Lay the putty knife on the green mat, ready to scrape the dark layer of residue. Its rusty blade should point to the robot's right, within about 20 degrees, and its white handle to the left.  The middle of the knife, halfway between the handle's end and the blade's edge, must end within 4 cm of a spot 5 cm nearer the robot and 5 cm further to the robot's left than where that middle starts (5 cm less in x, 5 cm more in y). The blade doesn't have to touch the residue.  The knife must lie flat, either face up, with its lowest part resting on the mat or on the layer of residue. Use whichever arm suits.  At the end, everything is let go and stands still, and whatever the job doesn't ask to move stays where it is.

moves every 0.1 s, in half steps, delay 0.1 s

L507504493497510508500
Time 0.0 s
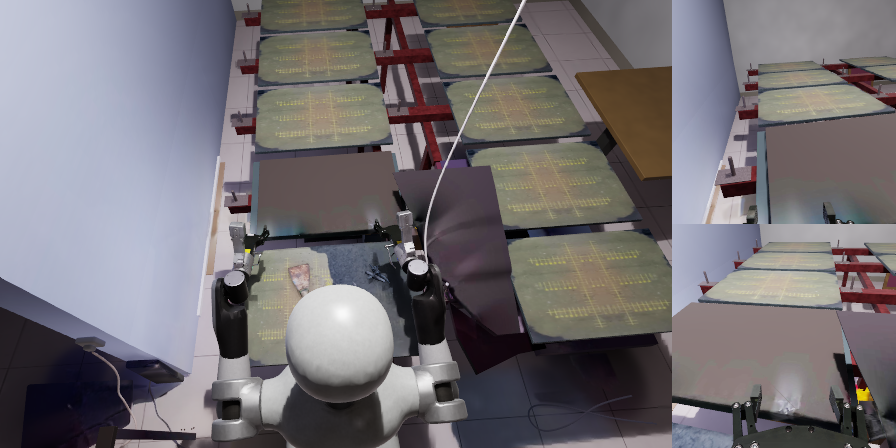C559 R542776422477527593597503523069e572799294 L426774413503529596600501497069e421796284

L513506487492518519500
L518510478489528533500
L526510473488538541500
L525514467488544547500
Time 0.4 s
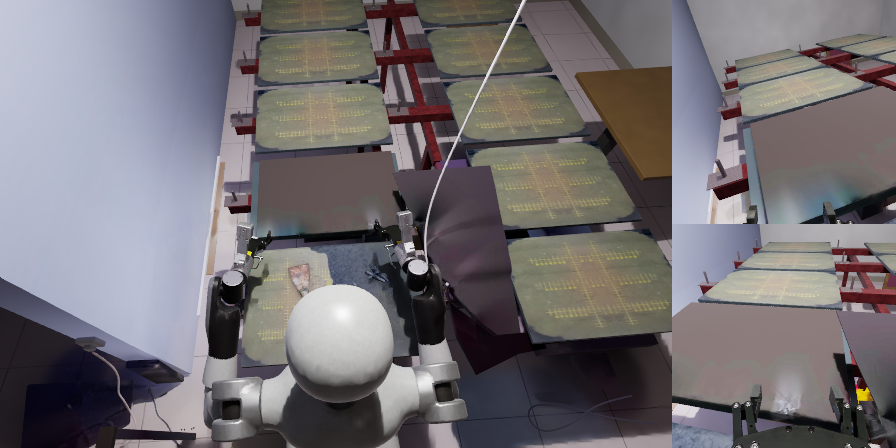C559 R542776422477527593597503523069e572799294 L430776410514537592596516479069e409791283

L527514463489548551500
L526516461491548551500
L527514463495548549500
L529514463497546549500
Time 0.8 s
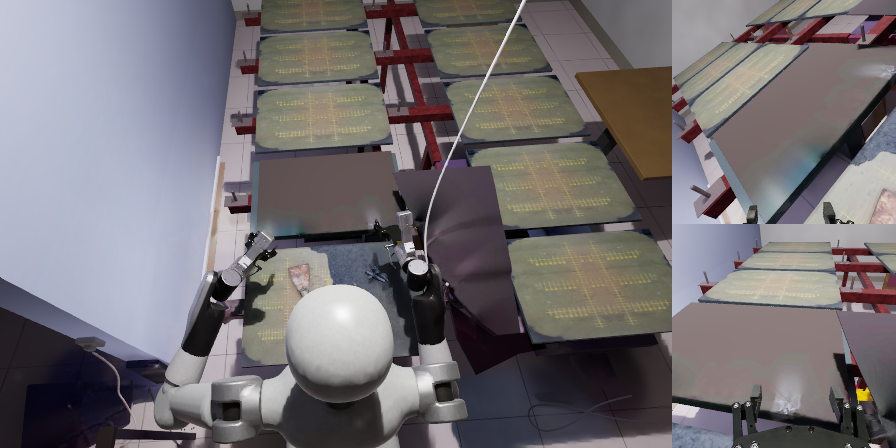C559 R542776422477527593597503523069e572799294 L437780402530551581572544446069e387774283

L529514463498546546500
L533514463498546544500
L531514465500544544500
L533512465500546544500
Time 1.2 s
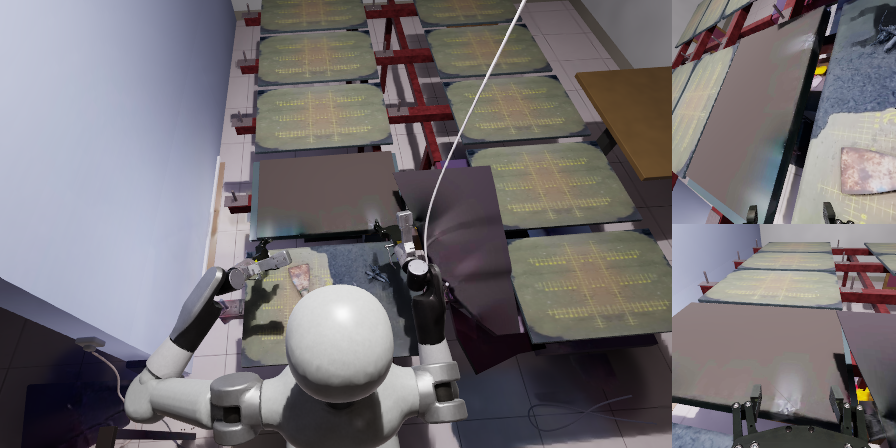C559 R542776422477527593597503523069e572799294 L444784394537564568531560426069e378760286

L533512465500546544500
L533510465500544542500
L535510465498544542500
L539510464496548543500
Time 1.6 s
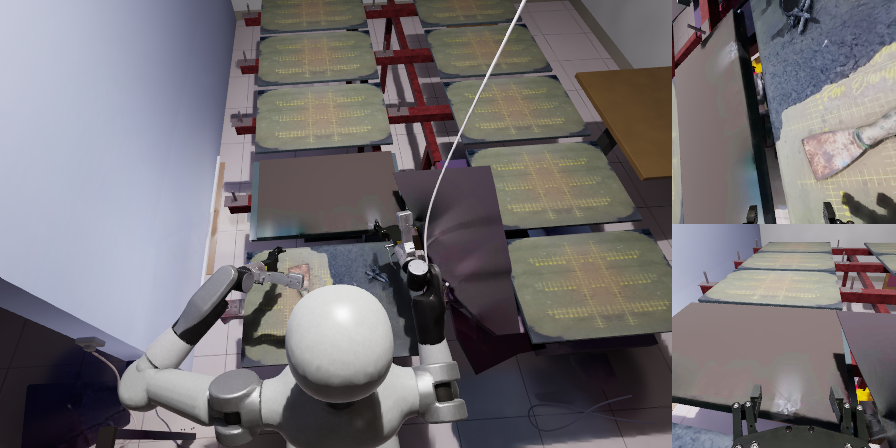C559 R542776422477527593597503523069e572799294 L451788386534577554484561423069e378753292

L541510466496548543500e514468561
L537510466494548543500e519460569
L533510467490550545500
L537510468488554545500
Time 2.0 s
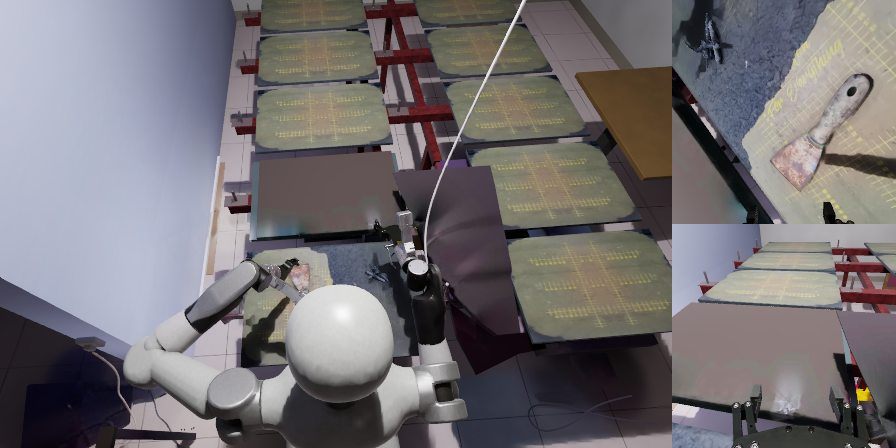C559 R542776422477527593597503523069e572799294 L458791377524589538440545434069e381746305

L535508468486556546500
L524504478486548544500
L522502480486544540500e569380568
L517502484489536529500
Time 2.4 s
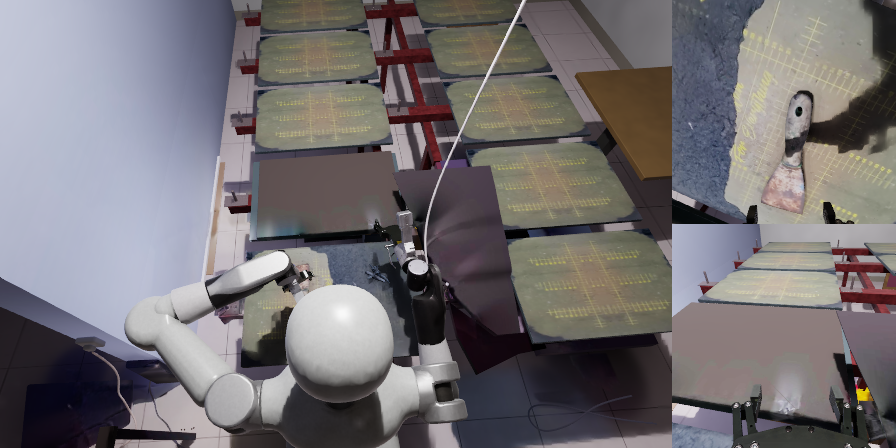C559 R542776422477527593597503523069e572799294 L466795369506598520410514459069e390726321

L511500493492526523500
L507502493493514513500e532462517
hold
hold
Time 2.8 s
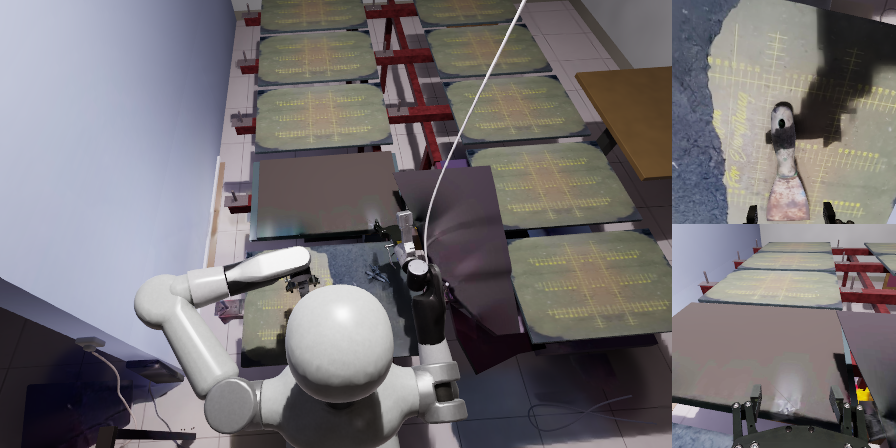C559 R542776422477527593597503523069e572799294 L468795367496599514403500474069e399715327

hold
hold
L500522502500498500500
L500546502
L500568498500496500500
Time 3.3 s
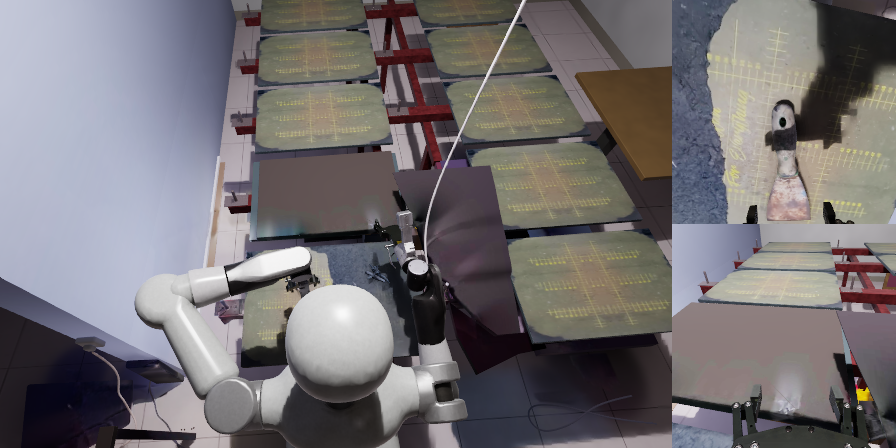C559 R542776422477527593597503523069e572799294 L468798368496599515404500474069e400715328

L500578496e519500514
L499576494498498500500e526490516
L494564501
L496550500500498502489
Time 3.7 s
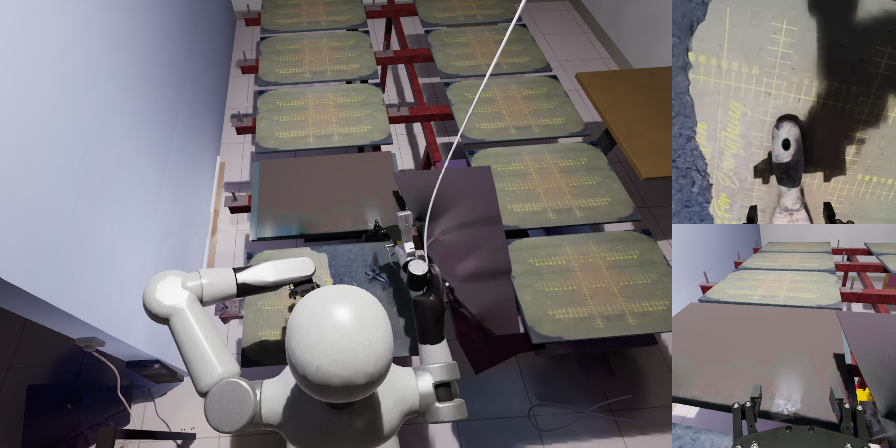C559 R542776422477527593597503523069e572799294 L468813368496599515404501472069e403716330

L498540496498498500489
L500526498498500500483e517490508
L500518498498500500488e517482506
L496504504502500502460
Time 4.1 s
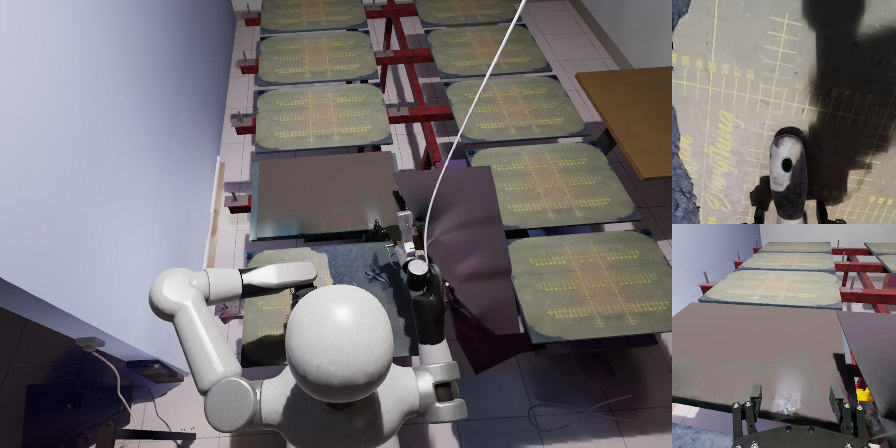C559 R542776422477527593597503523069e572799294 L468820367496599514404500471053e406718332

L498500502502500502460
L500500500500500500463
L500500500500500500470
L500500500500500500470
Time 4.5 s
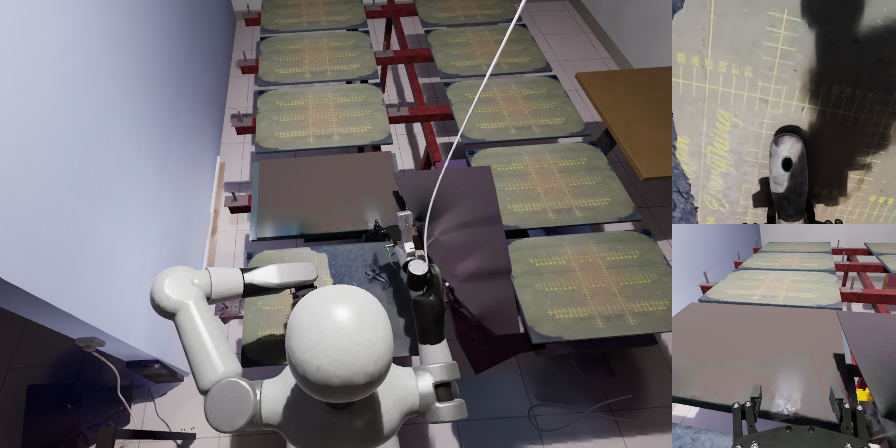C559 R542776422477527593597503523069e572799294 L468820368496599514404500471031e407716332

L500500500500500500470
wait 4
L500492500
L498484500
L498472500500508500490
L496464498500518500490
